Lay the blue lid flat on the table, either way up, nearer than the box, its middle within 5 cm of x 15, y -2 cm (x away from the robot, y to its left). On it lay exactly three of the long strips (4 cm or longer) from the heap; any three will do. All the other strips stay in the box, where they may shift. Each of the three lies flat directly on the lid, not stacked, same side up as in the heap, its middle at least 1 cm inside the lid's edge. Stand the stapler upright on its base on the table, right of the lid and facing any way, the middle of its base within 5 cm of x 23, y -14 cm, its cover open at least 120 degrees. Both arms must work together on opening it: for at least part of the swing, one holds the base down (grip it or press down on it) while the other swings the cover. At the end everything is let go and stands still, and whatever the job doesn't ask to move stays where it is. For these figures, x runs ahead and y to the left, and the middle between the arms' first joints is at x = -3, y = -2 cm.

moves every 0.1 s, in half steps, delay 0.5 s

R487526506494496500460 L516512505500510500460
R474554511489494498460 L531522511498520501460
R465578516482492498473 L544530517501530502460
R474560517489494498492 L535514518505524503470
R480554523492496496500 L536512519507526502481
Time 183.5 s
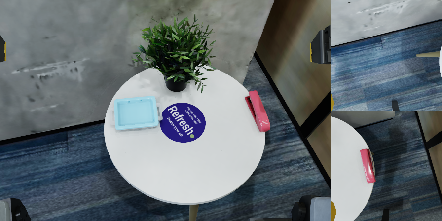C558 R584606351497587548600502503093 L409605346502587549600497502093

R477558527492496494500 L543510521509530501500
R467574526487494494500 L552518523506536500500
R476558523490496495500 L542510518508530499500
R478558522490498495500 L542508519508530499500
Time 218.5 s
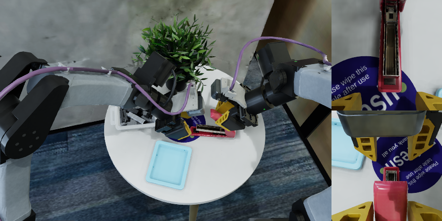C558 R530659345429571502504501600025 L516673345569572491494494400043

L522520497
L519522500
L516514505
L518508509
L515504508
L515504508
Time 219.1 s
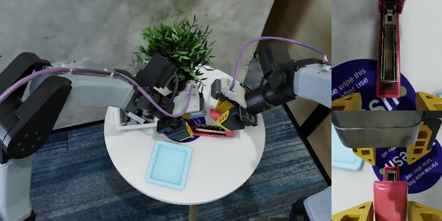C558 R530659345429571502504501600025 L517674345569572491494494400043

L514506510
L514508510
L511504509
L506504506
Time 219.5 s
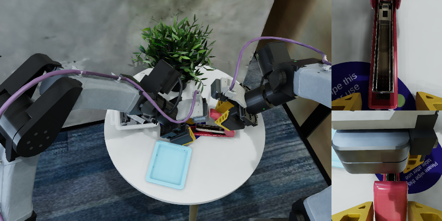C558 R530659345429571502504501600025 L519678344568573491494493400043

L504504505
L504504505
L504504505
L504504505
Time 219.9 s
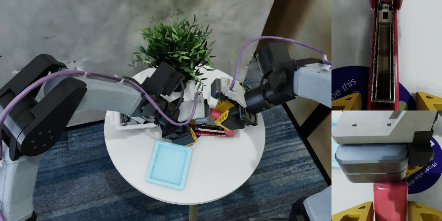C558 R530659345429571502504501600025 L520679344569572491494494400043

L503504503
L503504503
L503504503
L503504503
L503504503
L503504503
L503504503
L501504502
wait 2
L497504499
L497504499
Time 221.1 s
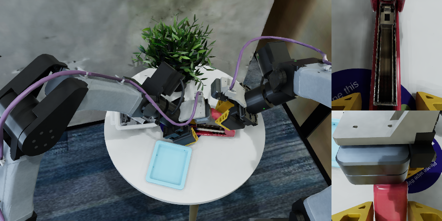C558 R530659345429571502504501600025 L521679345570571492494495400043

L497504499
hold
L497504499499500503495
L497504499499500503495
L497504499499500503490
R497498497 L497504497499500503490
R497498497 L497504497499500503490
R497498497 L495504497499500503490
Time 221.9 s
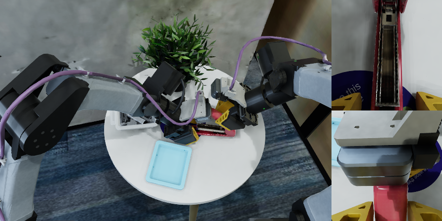C558 R530659346430571502504501600025 L521679345570571492494495400043

L496504495499500503490
L496504495499500503490
L496504495499500503495
L496502495499500503495
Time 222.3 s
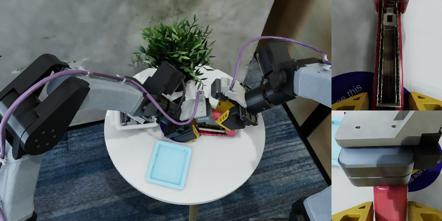C558 R530659346430571502504501600025 L522679345570571492494495400030

L494504496499500503495
L496504495499500503505
L496504495
L494504496
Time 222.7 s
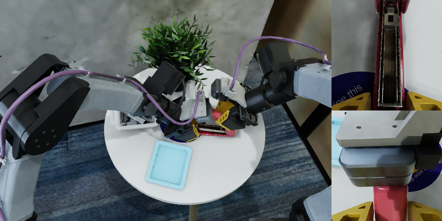C558 R530659346430571502504501600025 L522679345570571492494495400027

L494504496
L494504496
L494504496
L496504495
L496504495
L496504495
L496504495
L496504495
L494504496
R515490499499500498509 L495504497
R529482499 L495502497
R544476498500500494500 L497502497
R555472500501500491500 L493504498
R563478498504498486500 L494504500
R570486493502498482500 L494504500
R573496492502498480500 L493504498
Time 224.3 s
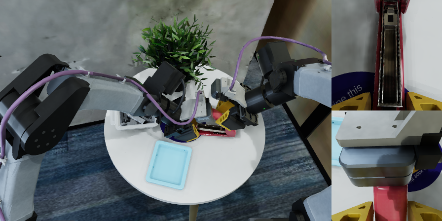C558 R531659345430571502504501600025 L522679345570571492494495400027

R573502490501496478500 L493504498
R575512490501496477500 L493504498
R575520490500496475500 L493504498
R574530488499496473500 L493504498
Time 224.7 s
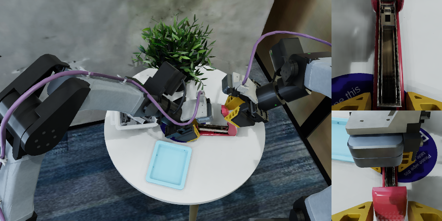C558 R536655346428569502505502600025 L522679345570571492494495400027

R576540487497496472500 L493504498
R574550488495494472500 L494502500
R574558488494494470500 L494502500
R570566487494494470500 L496502499
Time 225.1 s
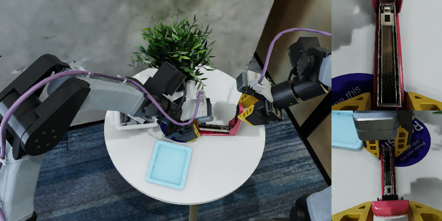C558 R544653346429570504506500600025 L522679345570571492495494400027

R563568487494492468500 L496502499
R559570487494492468500 L495502497
R552564485492492471500 L495502497
R549566483492494471500 L495502497
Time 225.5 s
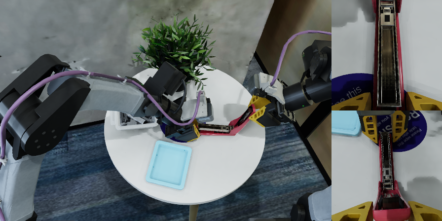C558 R551655346430571506507499600025 L522679345570571493495495400027

R547568482492494469500 L495502497
R547572482492494469500 L495500497
R547574482492492469500 L495502497
R547578482491492467500 L496500495
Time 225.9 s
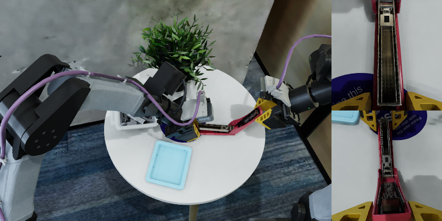C558 R555657346431572506507498600025 L522679345570571493495496400027

R547580482491492467500 L496500495
R543576483491492467500 L496500495
R540572482491490467500 L495500497
R539570483491490467500 L495500497
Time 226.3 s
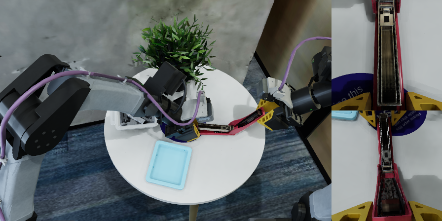C558 R556658346431572507507498600025 L522679345570572493495496400027

R537566483490492470500 L496500495
R535564484490492472500 L498502494
R535562484490492472500 L498500494
R532562483491492473500 L496500495
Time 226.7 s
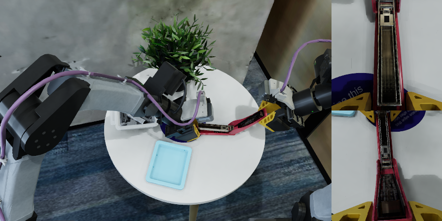C558 R558660346432573507508498600026 L522679345570572493495496400027

R532560483491492473500 L496500495
R530558483492492475500 L496500495
R530558483492492475500 L496500495
R528556484492492475500 L496502495
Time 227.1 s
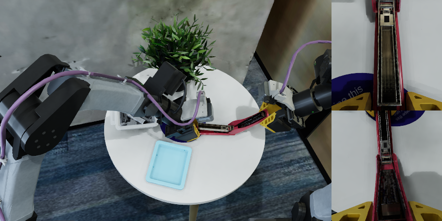C558 R559661346433574507508498600026 L522679345570572493495496400027

R528556484490492476500 L498500494
R528556484490492476500 L498502494
R528556484490494476500 L498500494
R528554484490494476500 L498500494
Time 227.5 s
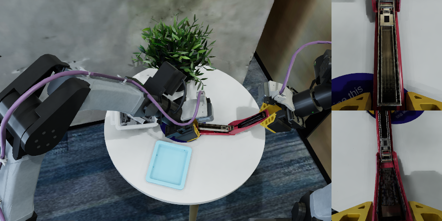C558 R559661346434575507508498600026 L522679345570572493495496400027

R528554484490494476500 L498502494
R528552482490494478500 L498500494
R526552483490494478500 L498500494
R526552483490494478500 L498502494
R526552483490494478500 L498502494
R526552483490494478500 L498500494
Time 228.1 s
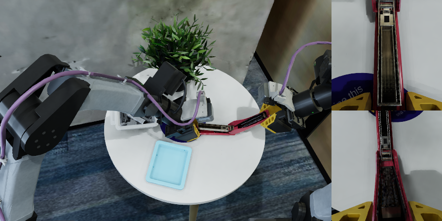C558 R559662346435575506507498600026 L522679345570572493495496400027

R526550483490494478500 L498500494
R524548483490494478500 L498500494
R522546484491492480500 L498500494
R522544484491492480500 L498500494
R520542485492492482500 L498500494
R520540483492494482500 L498500494
R520538483492494482500 L498502494
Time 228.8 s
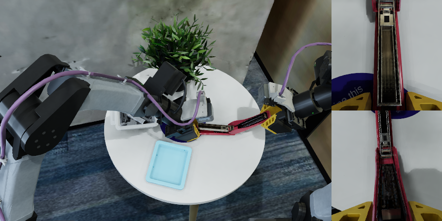C558 R560663346435576506508498600026 L522679345570572493495496400027

R518538483492494482500 L498502494
R518536483492494484500 L498502494
R518534483490494484500 L498500494
R516534484490494484500 L498500494
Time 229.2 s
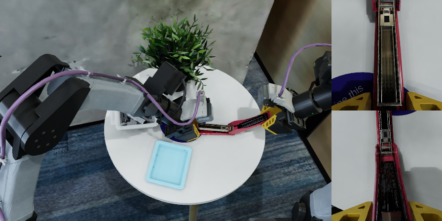C558 R560664346436577506507498600026 L522679346570572493495496400027

R516532484490496484500 L496502495
R516532484490496484500 L497502497
R516530484491496486500 L498502494
R516530484491496486500 L498502494
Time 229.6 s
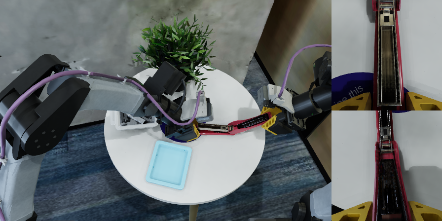C558 R561664346437577506506498600026 L522679346570572493495496400027

R516530484491496486500 L498500494
R515530482491496486500 L496502495
R516530484491496486500 L498502494
R514528485491496486500 L498502494
R513526483491496486500 L498502494
R511526484492496488500 L498502494
R512524485492496488500 L498502494
R512522485492496488500 L498500494
